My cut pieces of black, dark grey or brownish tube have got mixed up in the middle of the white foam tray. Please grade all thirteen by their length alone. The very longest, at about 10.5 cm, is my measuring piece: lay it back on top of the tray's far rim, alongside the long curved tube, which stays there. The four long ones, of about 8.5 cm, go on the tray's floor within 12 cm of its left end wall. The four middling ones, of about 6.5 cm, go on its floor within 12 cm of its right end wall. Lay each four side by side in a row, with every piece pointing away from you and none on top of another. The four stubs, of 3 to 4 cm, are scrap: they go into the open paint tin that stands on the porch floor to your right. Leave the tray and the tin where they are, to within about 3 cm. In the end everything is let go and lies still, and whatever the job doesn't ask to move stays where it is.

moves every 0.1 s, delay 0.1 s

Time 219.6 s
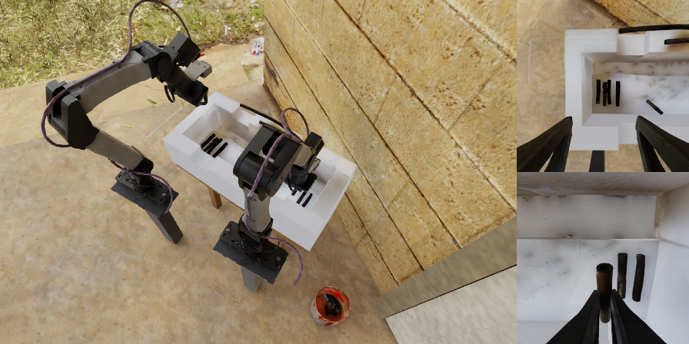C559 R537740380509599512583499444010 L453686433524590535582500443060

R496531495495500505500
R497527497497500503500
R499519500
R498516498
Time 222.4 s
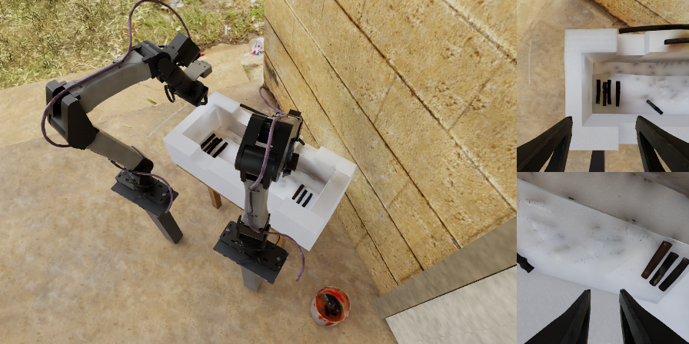C559 R519732388494600494597504476027 L453686433524590535582500443060

R458494512491483508500
R459494512491483508500
R459494511490483508500
R459494511490483508500
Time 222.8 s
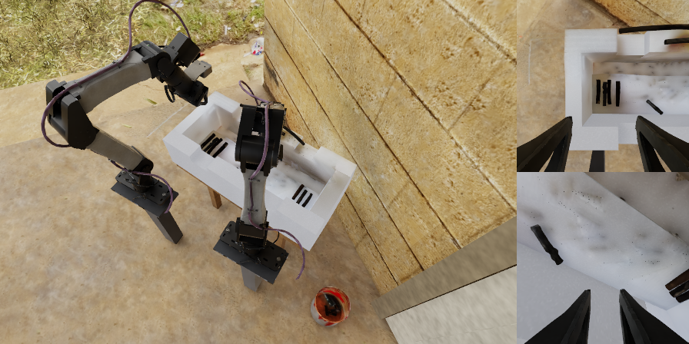C559 R506732395490598484599509495027 L453686433524590535582500443060

R458493510489483509500
R460494508490483508500
R465495505490485507500
R470496501491488506500
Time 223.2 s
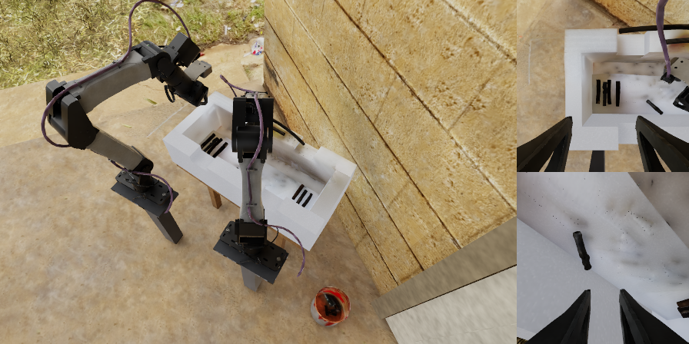C559 R494733401487596476598516513027 L453686433524590535582500443060

R477498499492491505500
R482500498493494504500
R485500497494495503500
R487500498495496503500
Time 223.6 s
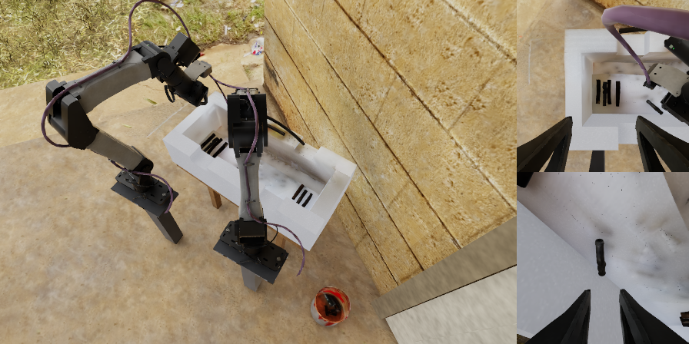C559 R488734403487594470596520521027 L453686433524590535582500443060

R487499498495497503500
R490498498496498502500
R492499497496498502500
R493501495496499501500
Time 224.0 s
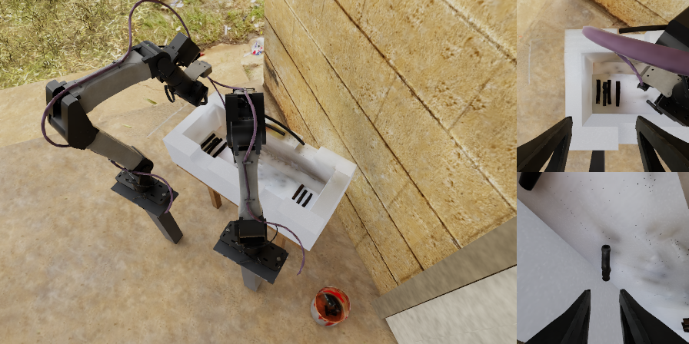C559 R486736404486594468595522523027 L453686433524590535582500443060

R494502496497499501500
R494501496497499501500
R495499497
R495499497
